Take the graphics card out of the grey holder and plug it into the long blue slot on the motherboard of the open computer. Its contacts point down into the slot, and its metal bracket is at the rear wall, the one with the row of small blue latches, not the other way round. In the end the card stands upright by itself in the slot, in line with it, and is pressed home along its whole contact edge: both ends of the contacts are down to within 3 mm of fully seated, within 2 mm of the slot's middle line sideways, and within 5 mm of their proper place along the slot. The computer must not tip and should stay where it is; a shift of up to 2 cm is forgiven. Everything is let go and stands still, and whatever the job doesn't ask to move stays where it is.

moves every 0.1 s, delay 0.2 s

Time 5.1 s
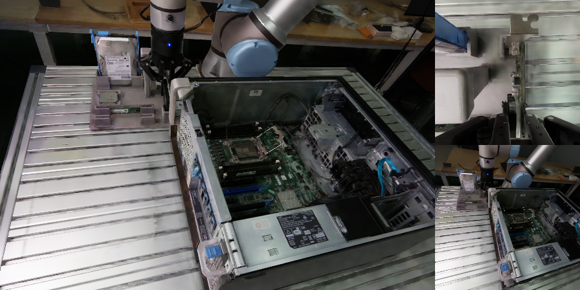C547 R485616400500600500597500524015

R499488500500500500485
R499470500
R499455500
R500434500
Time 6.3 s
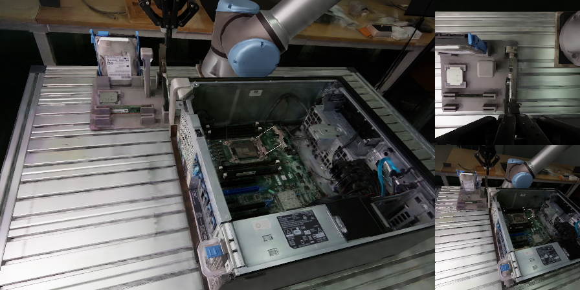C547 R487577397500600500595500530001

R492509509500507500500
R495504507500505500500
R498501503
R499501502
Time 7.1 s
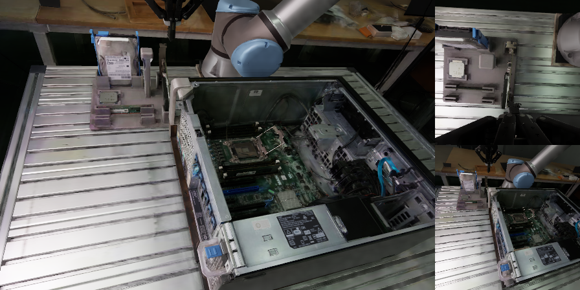C547 R487574396500600500595500532000

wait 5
R499504500501501500539
R497509500502502500539
R494524501505504499539
R491536502508507499539
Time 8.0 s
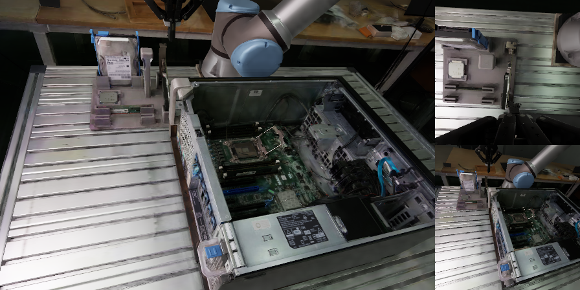C547 R487574396501600500595500532000

R490551503509508498528
R490563504509508498512
R494571505507506499500
R497577506504504499500
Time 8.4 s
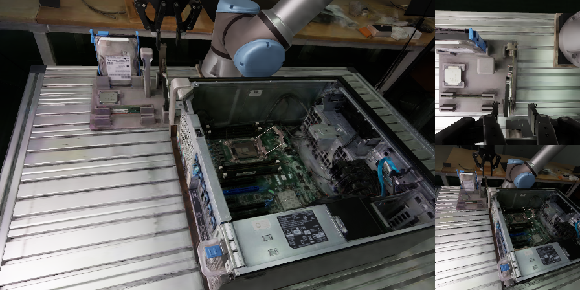C547 R485582397502600505596497527039

R500574507503503500500
R502570507
R502556506
R502544505
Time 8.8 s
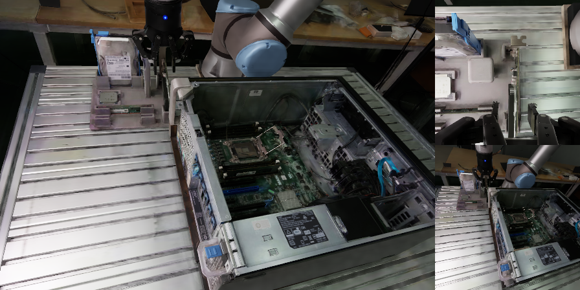C547 R484600398503600509597495523040

R502528504
R501517503
R501509502
R500504501
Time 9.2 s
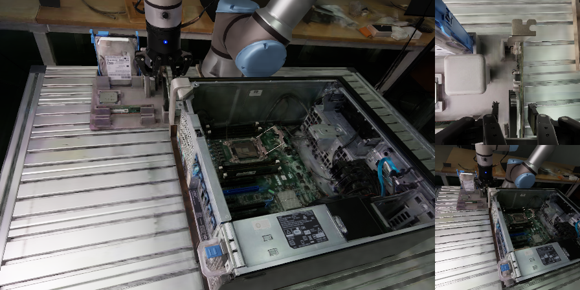C547 R485611399502599510597495523040

R500502500
hold
hold
hold
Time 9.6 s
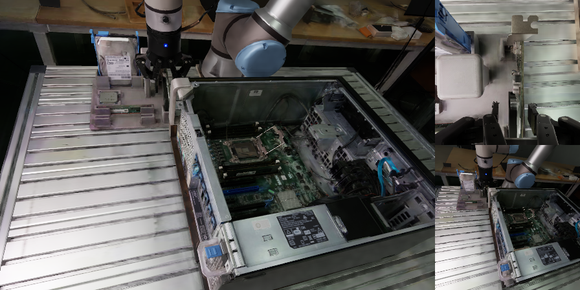C547 R485613399502599510597495522040

hold
hold
R500500500500500500460
R500500500500500500460
R500500500500500500460
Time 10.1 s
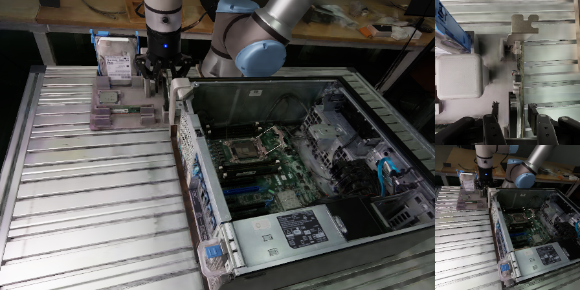C547 R485613399503599510597495522040

hold
R500500500500500500472
R500500500500500500485
R500499500500500500485
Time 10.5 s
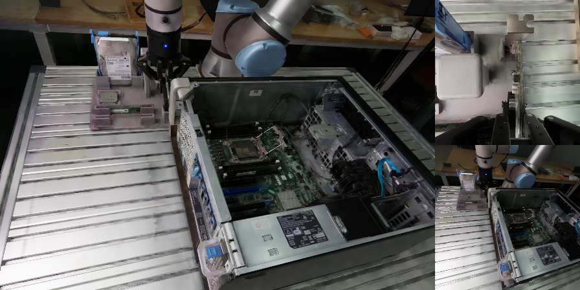C547 R485613399503599510597495522015

R500499500500500500485
R500494500
R500489500
R499478500
R499469500499500500490
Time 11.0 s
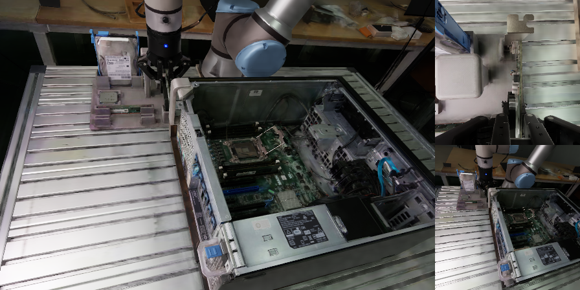C547 R485613399503599510597495522015

R499453500497500500490
R499440500494500501490
R500427499492500501490
R500419499490500501490
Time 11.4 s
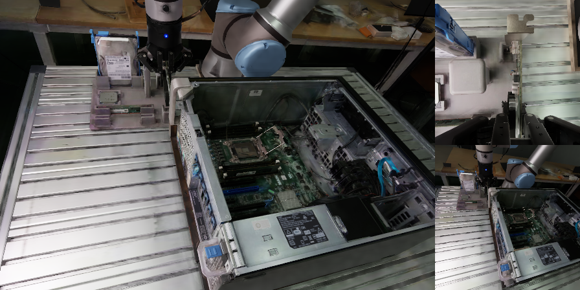C547 R485606399503599510597495522015

R501414499490499502490
R501412499489499502490
R512418487490490501490
R522424474491482501490
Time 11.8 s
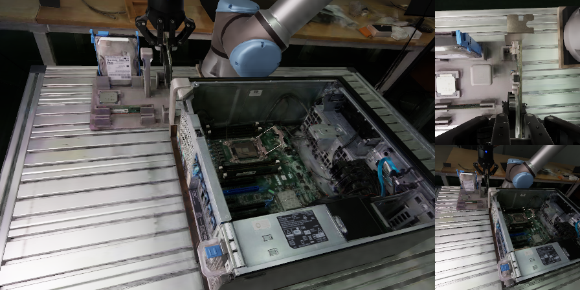C547 R485588399502600502597497523015

R539446455494468500490
R552466440496457500490
R561483430498449500490
R567495424499445500490
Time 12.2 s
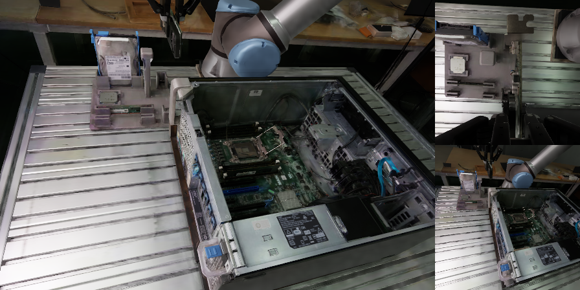C547 R489570394502600495593500536015

R569500420500442500490
R571503418500441500490
R572505417500441500490
R573506417500440500490
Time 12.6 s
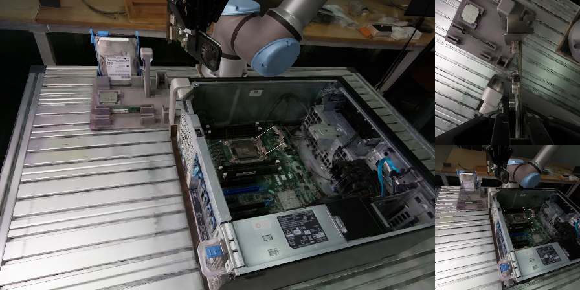C547 R504567376504600496569500573015

R573506417500441500490
R573506418499441500490
R567506425499446500490
R561505431499451499490
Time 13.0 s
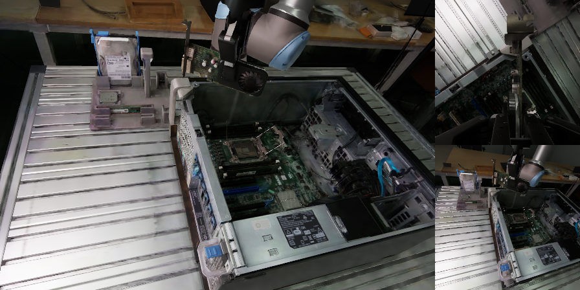C547 R521569356506600499525500597015

R548504446499461499490
R536503458499470499490
R524502473499481500490
R514501483500489500490
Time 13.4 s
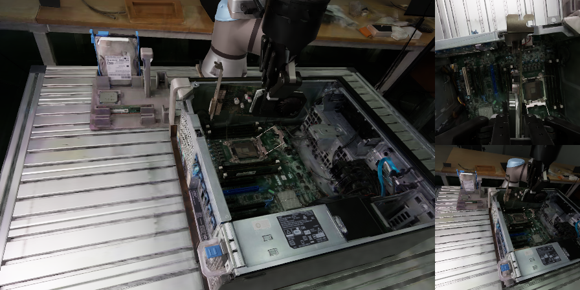C547 R535570340507600501484500599015

R507500491500494500490
R503500495
R501499497
hold
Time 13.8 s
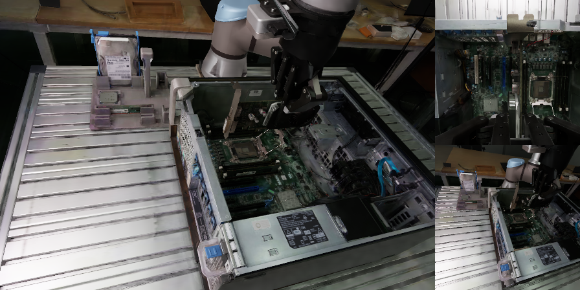C547 R540570335507600501472501596015

hold
hold
hold
hold
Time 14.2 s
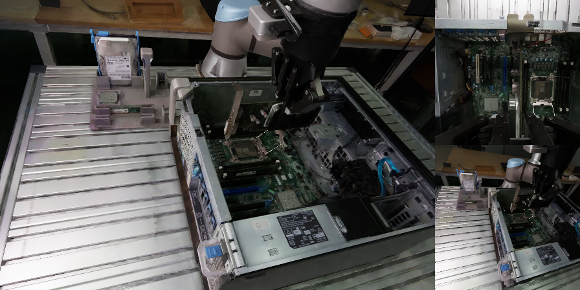C547 R540570334507600502471500596015

R500505500
R500510499
R500524496499501500490
R501538495
R501553492498501500490
R502565490
R502572489498502499490
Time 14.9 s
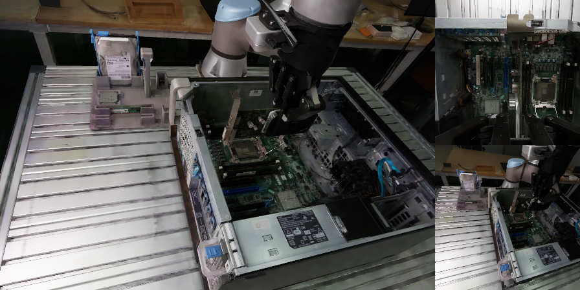C547 R540575333507600501471501596015

R502576489
R502572492
R502567494
R501554497
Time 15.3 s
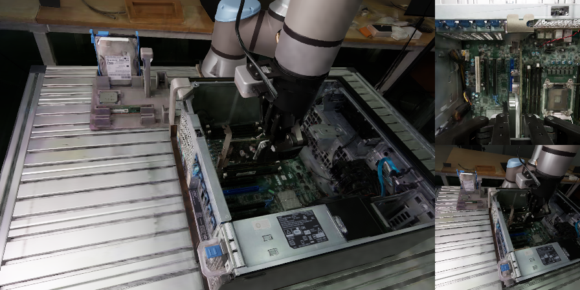C547 R540591330507600499472503596015

R501542499
R501528500
R501517501
R501510501
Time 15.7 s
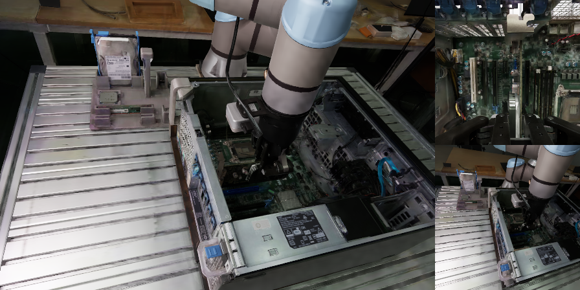C547 R540604329507600499473503596015

R501506501
R501503501
R501502501
hold
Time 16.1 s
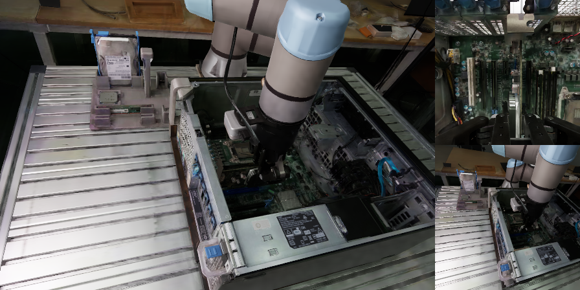C547 R541607329507600499473503596015

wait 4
R497500500
R495501499
R490503498
R485504497
R485505497
R486506497
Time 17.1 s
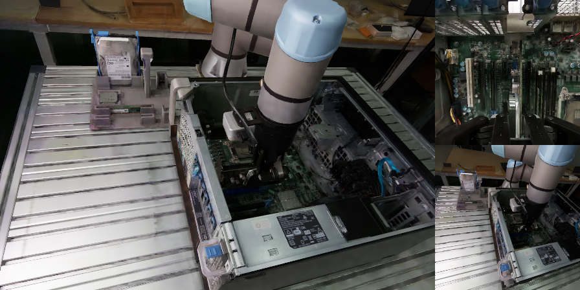C547 R540608329508600499473503596015

R490505498
R494505499
R496505499
R498505500
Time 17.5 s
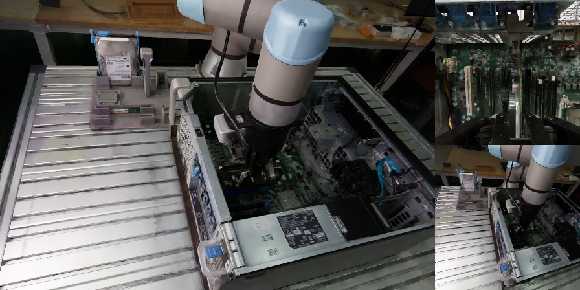C547 R537609328508600499473503596015

R498505500
R499505500
R499506500
R499507500
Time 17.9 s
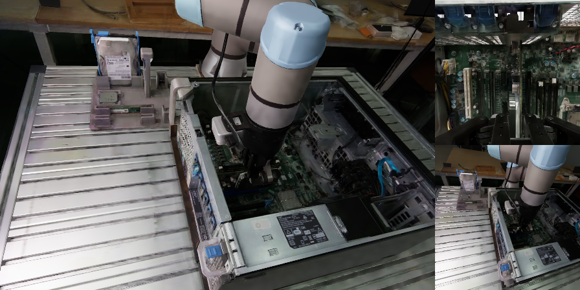C547 R536611328508600499473503596015

R499506499
R499506500
R499505500
R500503501
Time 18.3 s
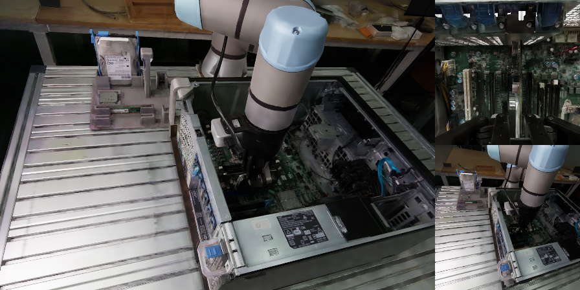C547 R536612328507600498473503596015

R499502500
hold
hold
R499500500500500500525
